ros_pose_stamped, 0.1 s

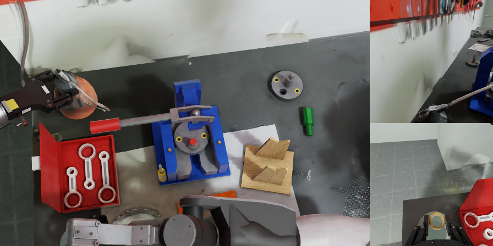R 279 215 101, 14 83 -54, 99 -17 0, 28. L 601 211 128, 46 -83 -33, -87 -49 0, 48. Camera 170 21 918, 36 -6 -93, -15 -99 0
right_pose: {position: {x: 0.2794, y: 0.2153, z: 0.1010}, orientation: {x: -0.670, y: -0.566, z: -0.367, w: 0.309}}
right_gripper: {position: 0.0275}
left_pose: {position: {x: 0.6014, y: 0.2113, z: 0.1284}, orientation: {x: 0.702, y: -0.412, z: 0.500, w: 0.296}}
left_gripper: {position: 0.0477}

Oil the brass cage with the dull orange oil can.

right_pose: {position: {x: 0.2793, y: 0.2153, z: 0.1008}, orientation: {x: -0.670, y: -0.566, z: -0.367, w: 0.309}}
right_gripper: {position: 0.0154}
left_pose: {position: {x: 0.5932, y: 0.2242, z: 0.1810}, orientation: {x: 0.690, y: -0.423, z: 0.519, w: 0.275}}
left_gripper: {position: 0.0338}
